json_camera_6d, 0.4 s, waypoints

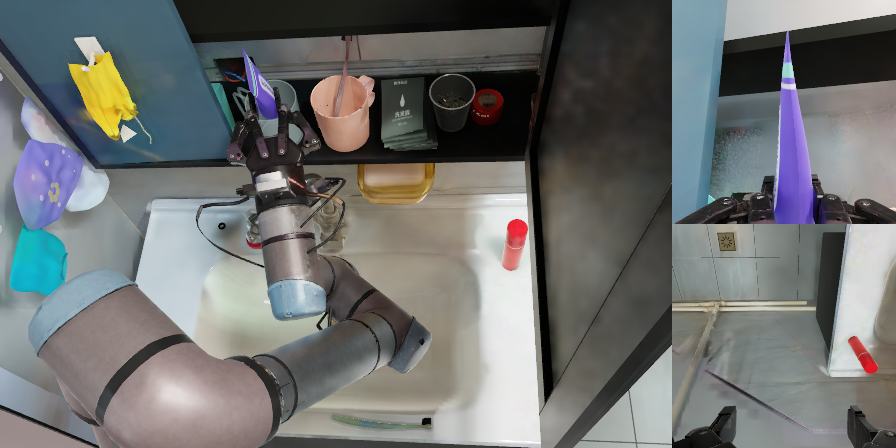R 482 32 775, 16 -2 99, -99 -2 16, 88. L -103 -183 970, -17 -96 22, 98 -18 -3, 30. Camera 1181, -13 -48 -87
{"right": {"position": [0.482, 0.032, 0.775], "rotation": [-0.014, 1.000, 0.024, -0.988, -0.017, 0.155], "gripper": 0.088}, "left": {"position": [-0.103, -0.183, 0.970], "rotation": [-0.066, -0.212, -0.975, 0.983, -0.182, -0.027], "gripper": 0.030}}

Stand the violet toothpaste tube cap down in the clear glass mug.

{"right": {"position": [0.482, 0.032, 0.775], "rotation": [-0.014, 1.000, 0.024, -0.988, -0.017, 0.155], "gripper": 0.088}, "left": {"position": [-0.102, -0.185, 0.974], "rotation": [-0.052, -0.352, -0.934, 0.987, -0.158, 0.004], "gripper": 0.000}}
